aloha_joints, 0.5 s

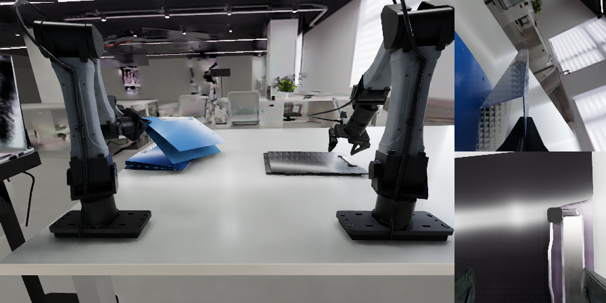R joints -15 98 57 -23 -13 -6, 381 -372 61, 47 11 -88, -7 -99 -16, 79. L joints 22 96 28 63 43 -62, 408 349 172, 93 -37 -6, -11 -42 90, 1. Camera -408 8 307, 95 5 -30, 4 -100 -3
[0.378, 1.681, 0.497, 1.108, 0.755, -1.079, 0.01, -0.258, 1.702, 0.992, -0.407, -0.224, -0.100, 0.80]

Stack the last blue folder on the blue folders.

[0.390, 1.704, 0.345, 1.188, 0.488, -1.222, 0.00, 0.077, 1.583, 0.821, -0.113, 0.051, 0.100, 0.85]
